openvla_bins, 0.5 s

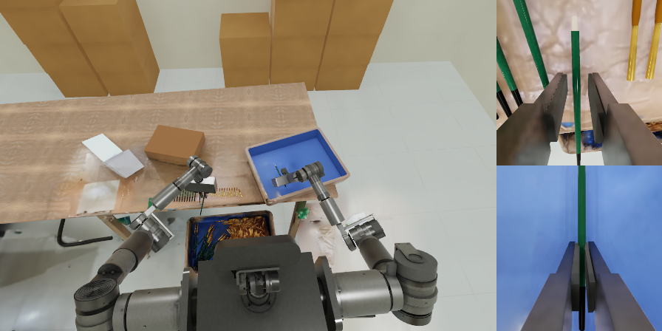R 180 74 1445, -14 11 98, 94 -28 17, 3. L -227 155 1415, 2 57 82, 99 7 -8, 15. Camera 1256, -3 -57 -82

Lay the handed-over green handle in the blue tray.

128 128 128 127 128 129 96 127 129 128 128 128 128 0
